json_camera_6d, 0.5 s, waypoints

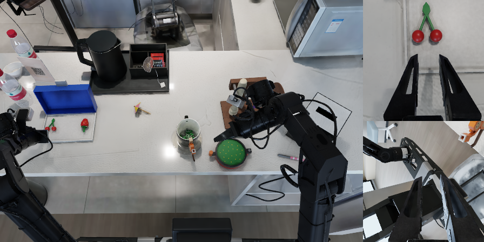R 111 54 760, -80 41 44, 51 8 85, 20. L -517 41 949, -3 -18 98, 100 -2 3, 22. Camera 918, 0 -48 -88
{"right": {"position": [0.111, 0.054, 0.760], "rotation": [-0.317, -0.906, 0.279, 0.513, 0.084, 0.854], "gripper": 0.020}, "left": {"position": [-0.517, 0.041, 0.949], "rotation": [-0.014, -0.984, -0.176, 1.000, -0.019, 0.025], "gripper": 0.022}}

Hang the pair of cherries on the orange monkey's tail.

{"right": {"position": [0.110, 0.054, 0.760], "rotation": [-0.318, -0.906, 0.279, 0.513, 0.082, 0.854], "gripper": 0.019}, "left": {"position": [-0.517, 0.037, 0.967], "rotation": [-0.027, -0.989, -0.145, 0.999, -0.030, 0.025], "gripper": 0.050}}
